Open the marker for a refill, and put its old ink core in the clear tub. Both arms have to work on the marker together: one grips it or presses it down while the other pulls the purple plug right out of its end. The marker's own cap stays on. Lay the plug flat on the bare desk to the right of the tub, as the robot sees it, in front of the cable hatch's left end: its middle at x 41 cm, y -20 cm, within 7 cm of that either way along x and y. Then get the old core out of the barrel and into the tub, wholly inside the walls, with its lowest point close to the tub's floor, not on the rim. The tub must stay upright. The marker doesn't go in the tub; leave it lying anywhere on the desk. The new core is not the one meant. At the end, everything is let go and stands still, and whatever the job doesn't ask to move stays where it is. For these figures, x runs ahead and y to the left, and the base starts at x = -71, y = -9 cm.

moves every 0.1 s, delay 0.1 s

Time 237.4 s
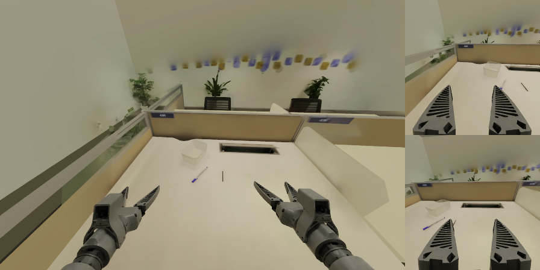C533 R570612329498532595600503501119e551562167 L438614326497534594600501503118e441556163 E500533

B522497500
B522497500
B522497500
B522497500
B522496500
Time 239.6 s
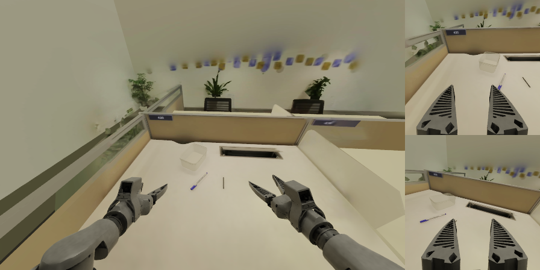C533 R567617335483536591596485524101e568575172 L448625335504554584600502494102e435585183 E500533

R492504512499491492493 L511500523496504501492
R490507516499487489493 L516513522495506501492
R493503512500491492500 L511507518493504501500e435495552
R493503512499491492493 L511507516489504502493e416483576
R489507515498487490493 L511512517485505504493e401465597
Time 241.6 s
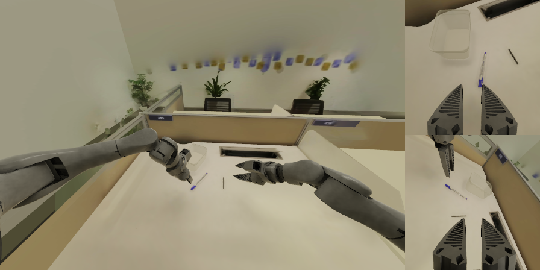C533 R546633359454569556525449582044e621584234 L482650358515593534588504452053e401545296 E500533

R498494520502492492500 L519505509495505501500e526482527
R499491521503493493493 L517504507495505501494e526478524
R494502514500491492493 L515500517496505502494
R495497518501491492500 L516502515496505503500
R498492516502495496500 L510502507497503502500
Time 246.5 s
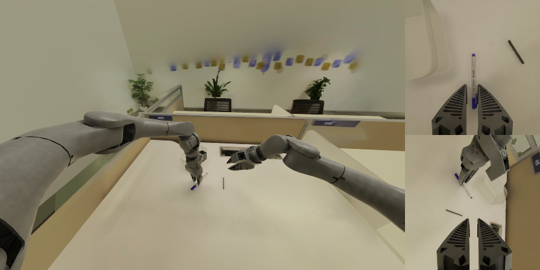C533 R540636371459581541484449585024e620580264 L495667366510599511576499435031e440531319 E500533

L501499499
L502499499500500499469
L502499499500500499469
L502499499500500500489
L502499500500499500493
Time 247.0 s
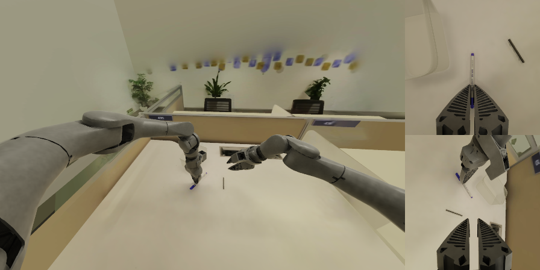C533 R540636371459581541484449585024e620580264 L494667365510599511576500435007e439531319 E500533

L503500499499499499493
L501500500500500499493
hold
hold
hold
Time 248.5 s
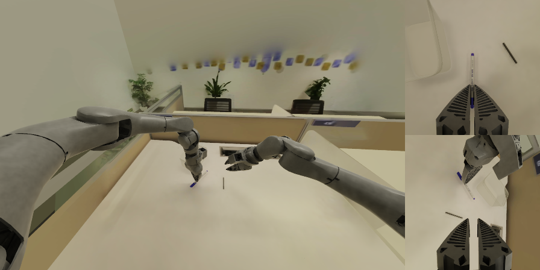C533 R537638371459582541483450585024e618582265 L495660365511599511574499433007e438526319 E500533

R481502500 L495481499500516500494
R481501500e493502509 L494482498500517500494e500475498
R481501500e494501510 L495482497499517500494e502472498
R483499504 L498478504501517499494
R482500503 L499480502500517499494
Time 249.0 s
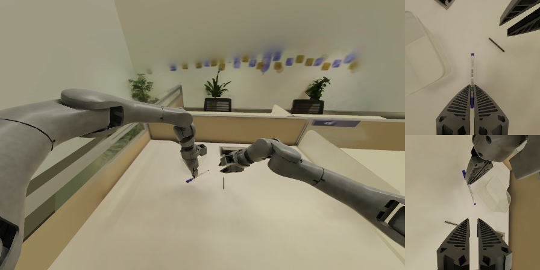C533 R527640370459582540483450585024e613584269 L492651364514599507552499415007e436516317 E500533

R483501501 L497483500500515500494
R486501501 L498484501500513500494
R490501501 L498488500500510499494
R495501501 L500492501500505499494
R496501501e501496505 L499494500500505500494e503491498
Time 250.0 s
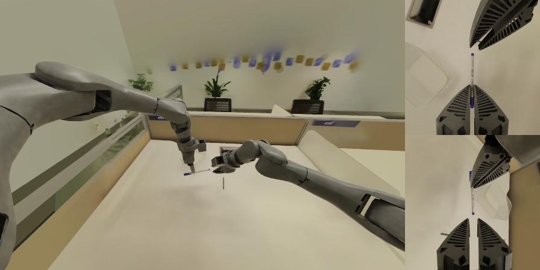C533 R517641370459581541483449585024e608586274 L490642364516599502522499402007e436505315 E500533

R498501501 L499496499499504500494
hold
hold
hold
hold
hold
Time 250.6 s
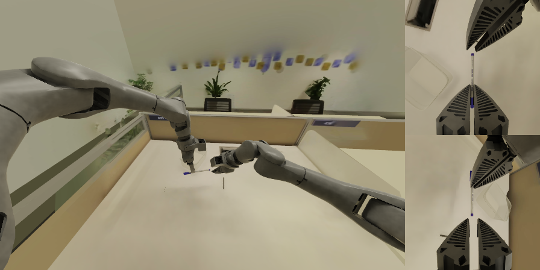C533 R516641370459581541484449585024e607587274 L489641364516599501518498402007e436504315 E500533

hold
R497502500
R495503499
R496502499
R496502500
R495502500
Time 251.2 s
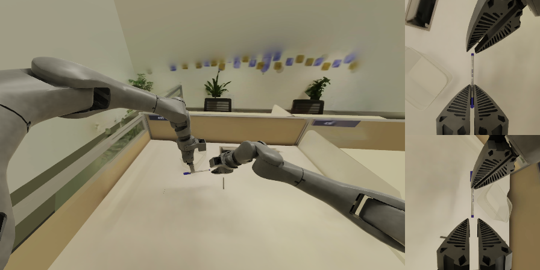C533 R515642370459582541484450585024e606587275 L489641363516599501518498402007e436504315 E500533

R494502500
R495502500
R497502500
Re503497503
Re503496502
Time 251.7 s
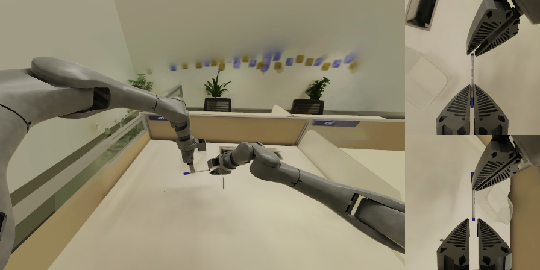C533 R513643370459582540484450585024e605588275 L489641363516599501518498402007e436504315 E500533

R501498502
hold
hold
hold
R500499500500500501476
R500499500500500501476
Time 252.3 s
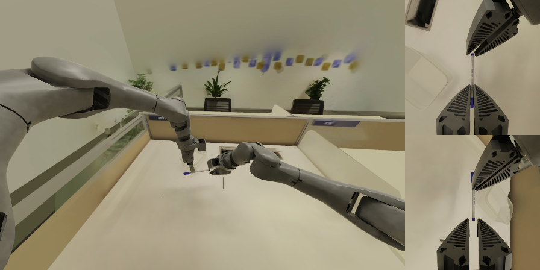C533 R513643370459581541484449585015e606587276 L489641363516599501518498402006e436504315 E500533

R499501499500500500494
R499501499500500500495
R499501499500500500495
R502501500
R503501500
R508501501
R513501502
R519501504
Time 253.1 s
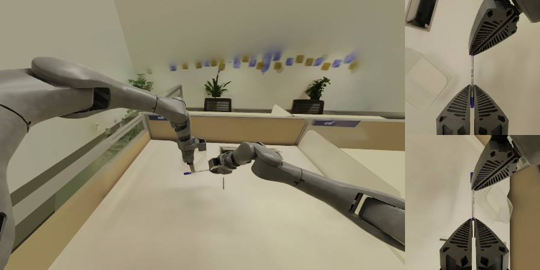C533 R514643370458581541484449585006e607587275 L490640363516599500517498402006e436504315 E500533

R520501504 L498501501
R518502503
R510502501
R508502501
R508501501
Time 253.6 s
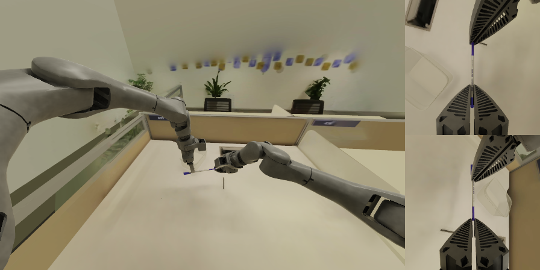C533 R522643372458581541484449585006e611584272 L489640364516599501517498402006e436504315 E500533

R509501502
R508501501
R507501501
R507501501
R507501502
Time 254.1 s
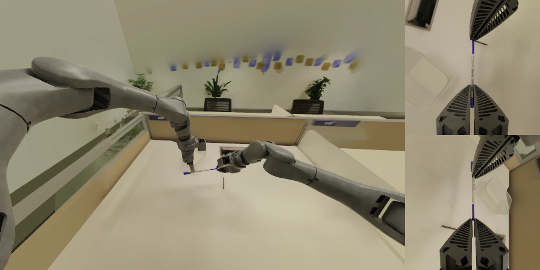C533 R525643372458581541484449585006e613583271 L489641364516599501517498402006e436504315 E500533

R506501502
R503501501
hold
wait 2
R505504509496504499495 L499507499
R509508517493507498495 L498513499
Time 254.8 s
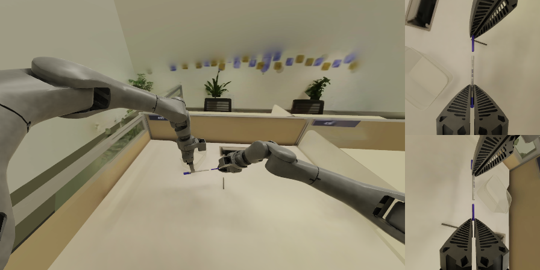C533 R527644373459582540485450585006e613583272 L489641364516599501518498402006e436504315 E500533

R511509527491510498495 L498520500
R513509532490511498495 L498523501
R507503524494507499495 L500516500
R507503524494508498495 L500516500
R512510526489511497495e477485536 L499520502
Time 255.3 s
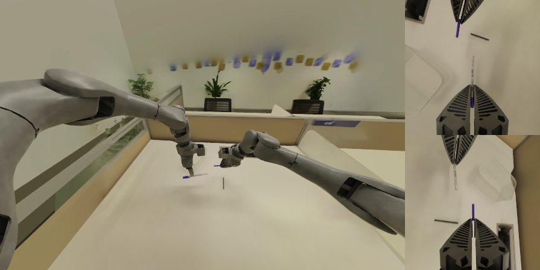C533 R533649383467589533497465593006e604582284 L488649363516599500518497402006e436509316 E500533

R508503523493508498495e486483529 L499516501
R509497528495508499495 L500514500e497513502
R512506530491510498495 L500517501e497515502
R507504521493507498495 L498514498
R503503519495506499495 L499512499
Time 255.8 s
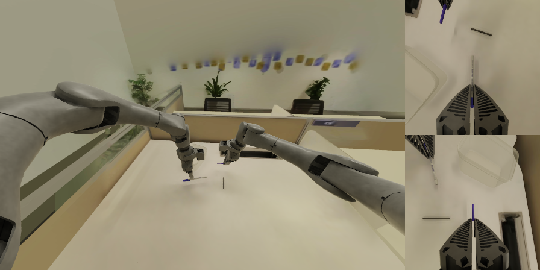C533 R539655394476594523511480597006e592576298 L487657363516599500517497402006e436515317 E500533

R505510518493507499495e474480524 L500512502
R503507514494505499495e480480521 L501509501
R503500517499503499495 L501508501
R501507511499502499495 L501507501
R500512506 L501507501
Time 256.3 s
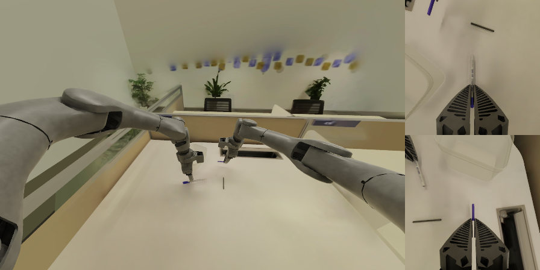C533 R542659400479596516520488597006e583570306 L486662363516599500518497402006e437518318 E500533

R498506504 L502504501
R498505501 L502503501
R499507501e500496502 L502503502
R499508500e500496502 L501504502
R501502504 L501503501
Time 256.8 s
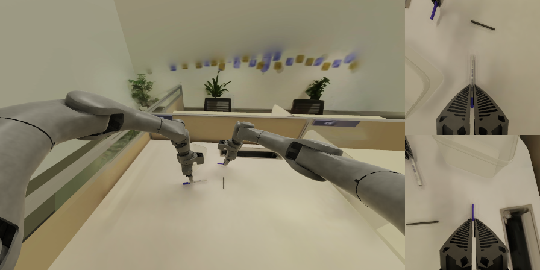C533 R541665400479597515520489597006e579570307 L486664363516599500518497402006e437520318 E500533

R500503502 L501503501
R499505500 L502502501
R499506499 L502502501
R499506499 L501502501
R498504499 L501501502
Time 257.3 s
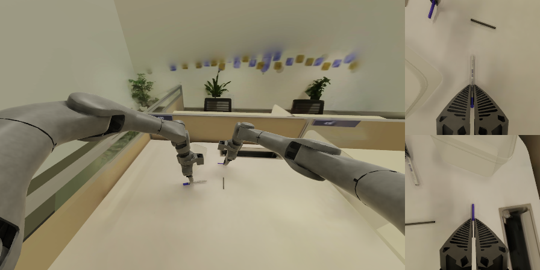C533 R542666402480597516520488597006e579570307 L487665363516599500518497402006e438521318 E500533

R498502499 L501500502
R499501499
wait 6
L500501500501500500514
L500501500500500500512
L500502498499500500510
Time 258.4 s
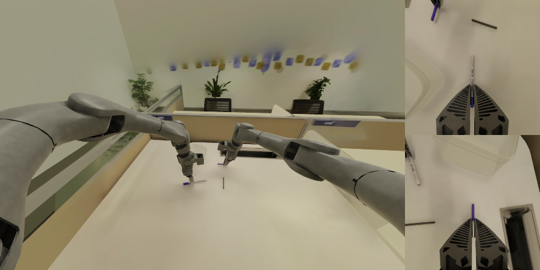C533 R542667401480597516520489597006e578570307 L487666364516599501517498402011e438521318 E500533

L500503500
L500503500
L500503500
L500503500
L500503500
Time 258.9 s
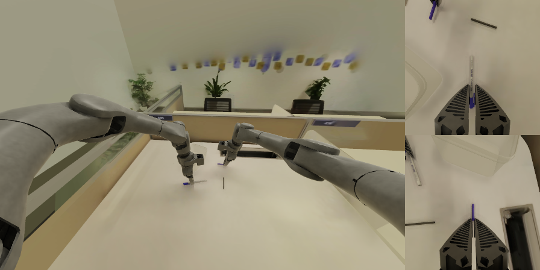C533 R542667401480597516520489597006e578570307 L487667364516599500518498402015e438522318 E500533

L499503500
L499503501
L499504501
L499504501
L500500500
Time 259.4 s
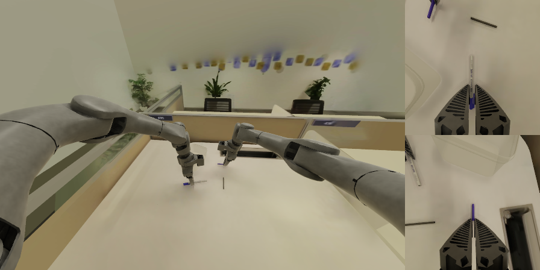C533 R542666401480597516520489597006e578570307 L487668363516599500518497402016e438522319 E500533

hold
L500500500
L499499500
L499498500
L499498500
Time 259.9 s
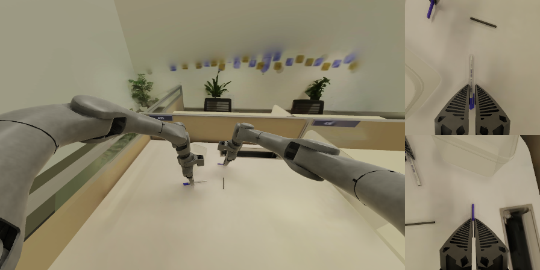C533 R542666402480597516520488597006e578570307 L487667363516599500517498402016e438522319 E500533

L499499500500500500484
L499499500500500500484
L499499501500500500492
L499500501500500500492
L499500500500500500492
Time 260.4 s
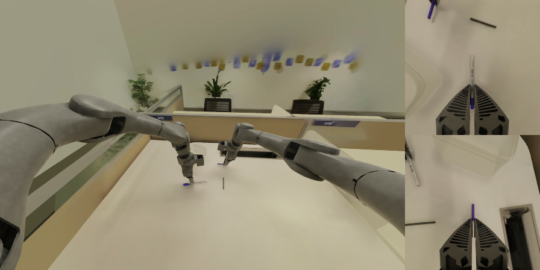C533 R542666402480597516520488597006e578570307 L487667363516599501517498402008e438521318 E500533

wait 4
R500500500500500500514 L500488503
L499476505
R500499500500500500512 L498467507
L498464508
R501499500 L499470507
R501491500 L498471511501500500492
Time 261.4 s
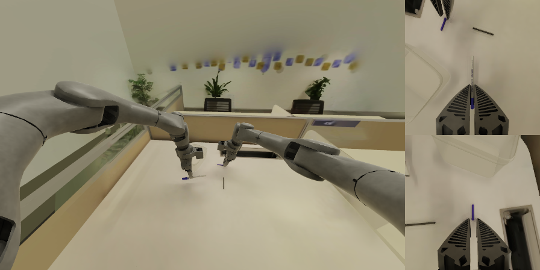C533 R541666401479597516520488597018e579570307 L486654366516599501517498401008e436514317 E500533

R501482500 L496468514503502500492
R504476500 L492472524507505501492e490487495
R506475500e516485505 L491478531509507502492e489493496
R509478499e518485504 L491488532510507501492
R513478502 L491495533511508501492
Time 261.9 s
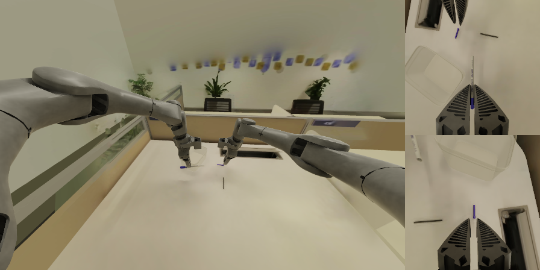C533 R541658399479597515519490598018e584567307 L482642377514599510509509401008e433507315 E500533

R511485501 L493498525509507501492
R510488498 L494498526509507501492
R510486497 L491498532511508501492
R509487498 L493498527509507501492
R509487498e514486501 L494498526508507501492
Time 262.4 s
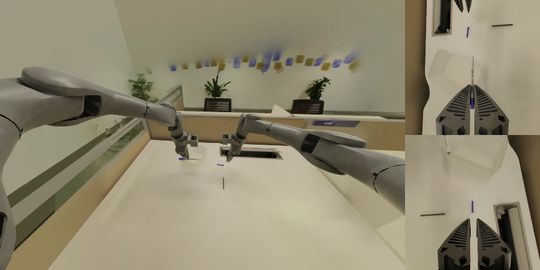C533 R546651399479597515519489597018e590563307 L477641392514596525495526404008e429508314 E500533

R509486497e515484501 L493498529509507501492
R512483503 L492498527509506501492
R508489503 L495500515505503501492
R506493499 L496501512504503501492e494508500
R505494498 L496501514505504501492e493509500
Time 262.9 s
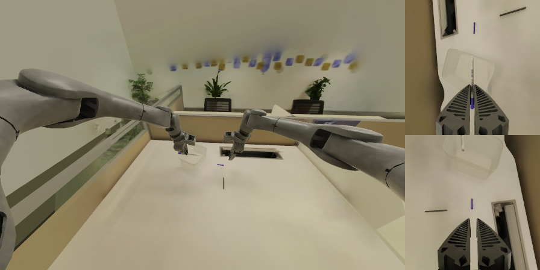C533 R549647398479597516520488597018e595559307 L474640403515592536485539409008e428509314 E500533

R505494498 L495504510503503500492
R504494499e506489502 L496502510503502500492
R504495499e506488502 L496501509503501500492
R505491505 L497501507502501500492
R503493503 L497502507502502500492
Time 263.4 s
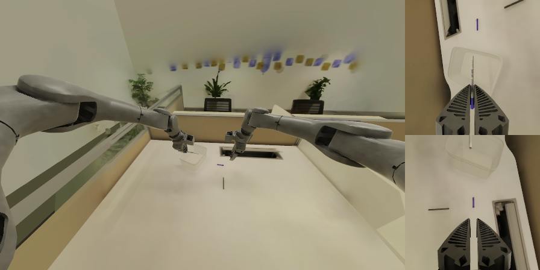C533 R550645396479597515520489597018e598556307 L473640408516590541480544412008e426511313 E500533

R502496501 L497502507
R503496500 L497502506502501500492
R503497499 L498501506502501501492
R502498499 L499502503
R502498500e501493502
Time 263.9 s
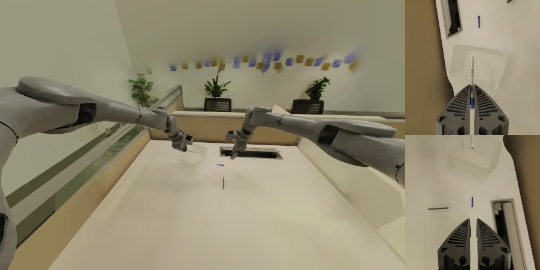C533 R551643396479597516520488597018e599555307 L471640411517588544478546414008e425512313 E500533

R502498500e501493502
R502495505
R500499502
hold
hold
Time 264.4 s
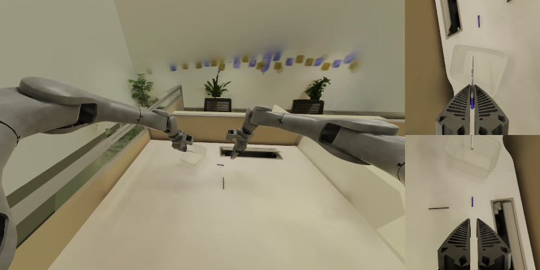C533 R552643396480597516520488597018e600554307 L471640411516588544478546414008e426512314 E500533

hold
hold
hold
hold
L498500501501500501492
L496500503501500503492
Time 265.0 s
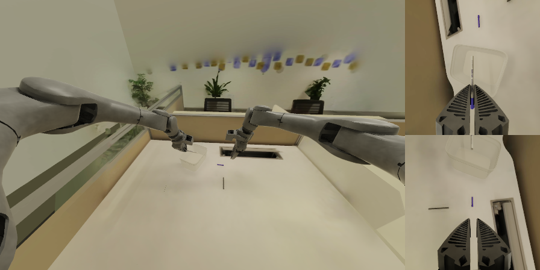C533 R551643396480597516520488597018e600553307 L471640412516588544478547414008e426512314 E500533

L497500501
L497499502501500505492
L494499502502500508492
L498498501502500510492
L500498500502500511492
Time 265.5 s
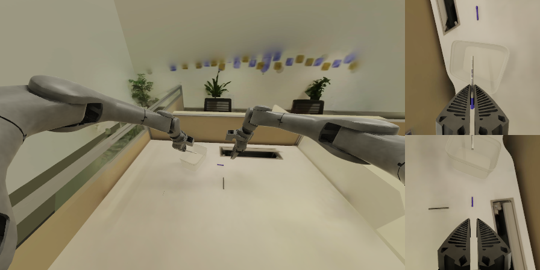C533 R551643396480597516520488597018e600553307 L469640413508588546473547416008e430512315 E500533

L501498500502500512492
L501499499502500513492
L501498500503500513492
L500498501503500513492
L500499500502500513492
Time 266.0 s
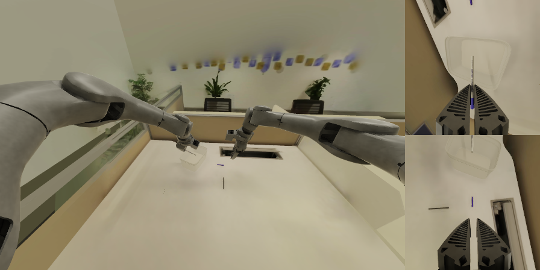C533 R551643396480597516520488597018e600553307 L469640413490586550464544418008e444512318 E500533

L500500499502500513492
L500500499503500512492
L501500499503500512492
L500500499502500512492
L501500499502500511492
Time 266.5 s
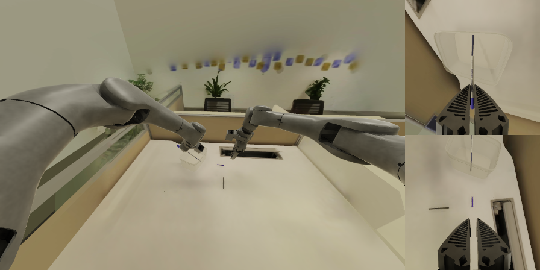C533 R551643396480597516520488597018e600553307 L467640413471579554454538420008e460516318 E500533

L501500499502500509492
L502501499502500508492
L501501499501499507492
L501501499501499505492
Le503505500
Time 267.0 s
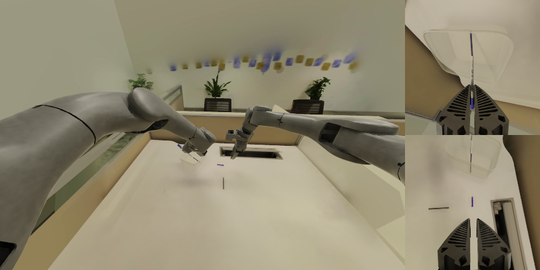C533 R551643396480597516520488597018e600553307 L467640413460573556449533421008e471521317 E500533

hold
L497501498
L497501498
L498500498
L498500498
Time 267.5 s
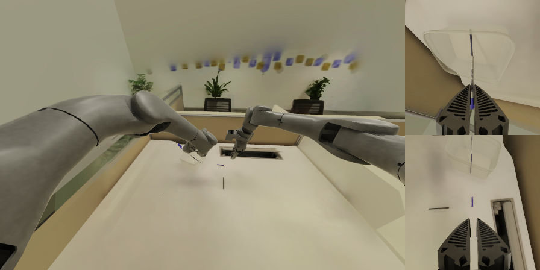C533 R551643396480597516520488597018e600553307 L468640414459571557449533421008e472523317 E500533

hold
hold
hold
L497499501
L494497502
L491496503
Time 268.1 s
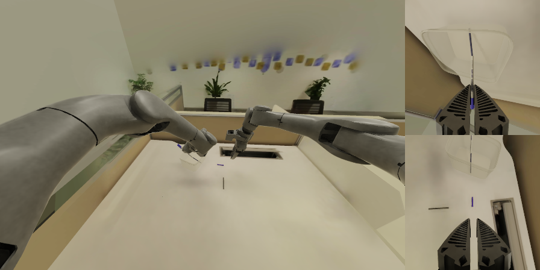C533 R551643396480597516520488597018e600553307 L466640413459572556449533420008e471522317 E500533

L490495503
L487488504499501497492
L485482505499501494492
L482477506499500493492
L482476505498500492492
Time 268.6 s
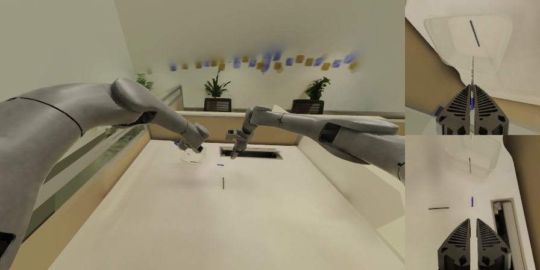C533 R551643396480597516520488597018e600553307 L461634414463574556450535420008e463515318 E500533

L489484503499500495492
L496493502
hold
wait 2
L498504494497499496492
L495507489494498492492
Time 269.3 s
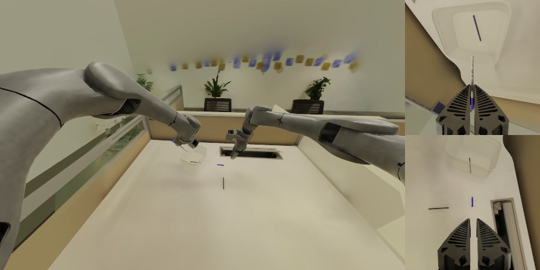C533 R551643396480597516520488597018e600553307 L457629415467577554453536420008e454508317 E500533

L489508483490497488492
L487509479489496486492
L486509479488496485492
L487510478488496485492
L486509479489496485492
